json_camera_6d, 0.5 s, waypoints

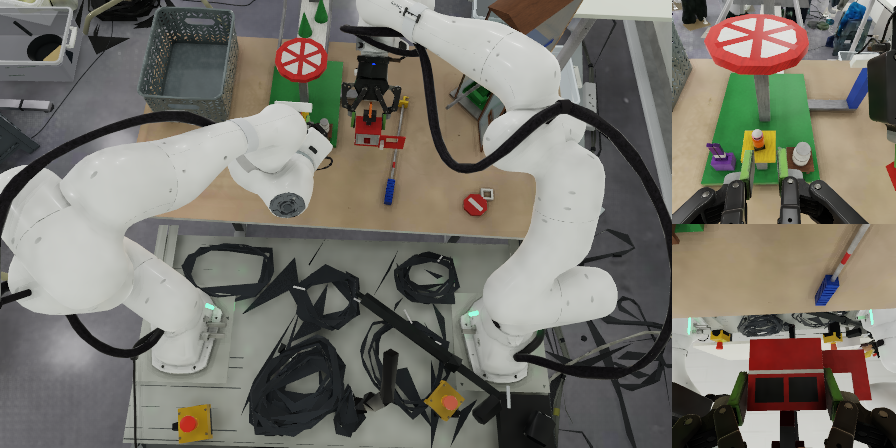R 79 -239 1186, -6 94 35, 100 7 -1, 63. L -85 -253 1200, 3 -64 77, 100 4 0, 21. Camera 1178, 1 -37 -93
{"right": {"position": [0.079, -0.239, 1.186], "rotation": [0.038, -0.347, 0.937, 0.997, 0.073, -0.013], "gripper": 0.063}, "left": {"position": [-0.085, -0.253, 1.200], "rotation": [0.026, -0.768, -0.640, 0.999, 0.037, -0.004], "gripper": 0.021}}

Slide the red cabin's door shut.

{"right": {"position": [0.079, -0.239, 1.186], "rotation": [0.037, -0.347, 0.937, 0.997, 0.072, -0.013], "gripper": 0.022}, "left": {"position": [0.010, -0.173, 1.149], "rotation": [0.028, -0.780, -0.626, 0.999, 0.042, -0.008], "gripper": 0.020}}
